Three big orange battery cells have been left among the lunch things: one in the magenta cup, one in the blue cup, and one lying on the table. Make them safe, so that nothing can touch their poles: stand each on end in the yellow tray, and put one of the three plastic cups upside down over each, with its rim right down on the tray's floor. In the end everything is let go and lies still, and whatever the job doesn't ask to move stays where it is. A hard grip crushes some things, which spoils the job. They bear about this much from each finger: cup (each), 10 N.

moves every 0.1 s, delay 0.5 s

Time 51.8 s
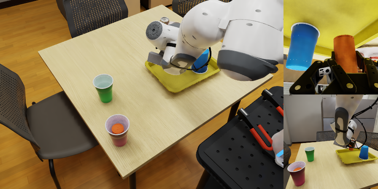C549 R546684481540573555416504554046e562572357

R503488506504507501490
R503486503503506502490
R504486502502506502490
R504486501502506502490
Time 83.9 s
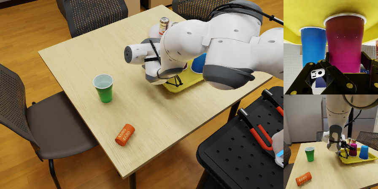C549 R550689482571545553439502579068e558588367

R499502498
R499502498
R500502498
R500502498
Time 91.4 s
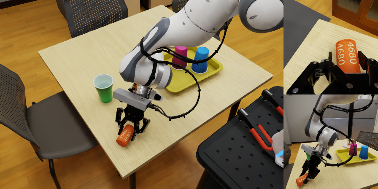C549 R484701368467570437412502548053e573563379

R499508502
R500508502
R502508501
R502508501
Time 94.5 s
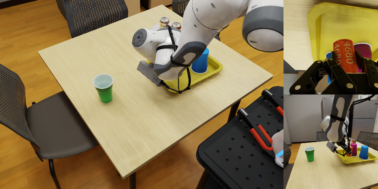C549 R542687451547580538436502576046e572556362

R508478504504503498490
R508482501503503498490
R506487499
R503492497
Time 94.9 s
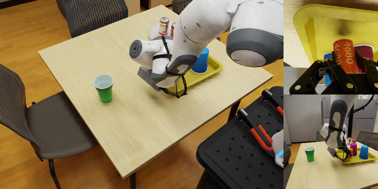C549 R543693456553573542436502577046e566565362

R502497497
R502500497
R503502497
R503503498
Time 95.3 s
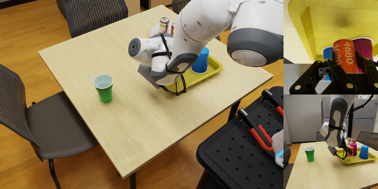C549 R544689458556570544438500579046e566564361

R502502498
R500502499
R498501499
R498501500
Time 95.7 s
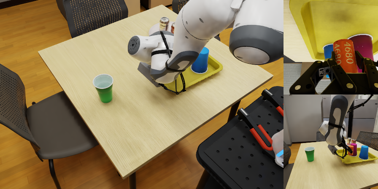C549 R545687458556570544439500579046e567563361

R498501500
hold
hold
hold
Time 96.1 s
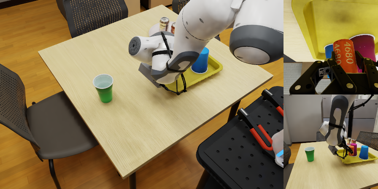C549 R545687457557570543439500579046e567563361

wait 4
R497510500
R495520499
R494532499
R495541501
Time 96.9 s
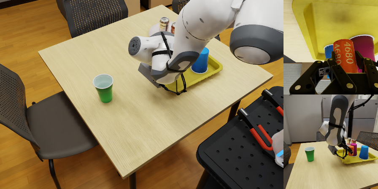C549 R545687457556570544439500579046e567563361

R497538505
R498532509
R497521510
R495513509
R494508507
R494507505
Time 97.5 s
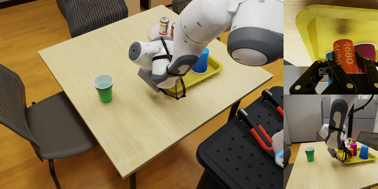C549 R544694455555571543438500579046e566565362

R495507504
R496507504
R497507504
R499505503
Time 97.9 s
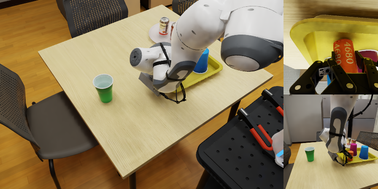C549 R545699456556571544438500578046e564569363

R500505502
R501505501
R501505500
R501505500
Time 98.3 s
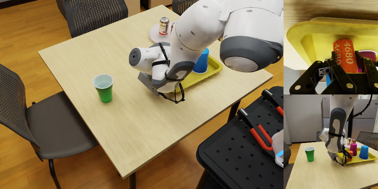C549 R544700456555571544438500579046e563570363

R501504500
R501504500
R501504500
R501504500
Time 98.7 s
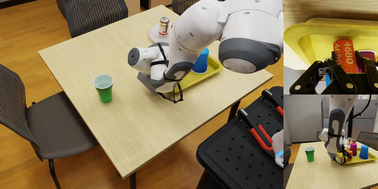C549 R543700457556570544439499579046e563571363

R501504500
R501504500
R501504500499499500524
R501504500499499500524
R501504500499499500524
R501503501499499500517
R499499501499499500509
R498496501
R498495500
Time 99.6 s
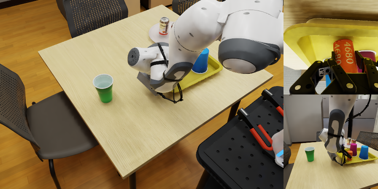C549 R543700457556570543439499580050e563572363

R500495500
R501496499
R502496499
R502496498
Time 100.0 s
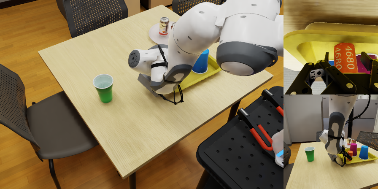C549 R544702457556570543439500579070e562573363

R502497498
R496488493
R491479488
R481463480499501500517
R473451473498501501517
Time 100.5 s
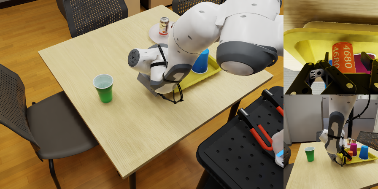C549 R543702457556571544439500579071e562573363

R464447472492502510514
R458448473486503519505
R459459477480505526500
R463471479477506530500
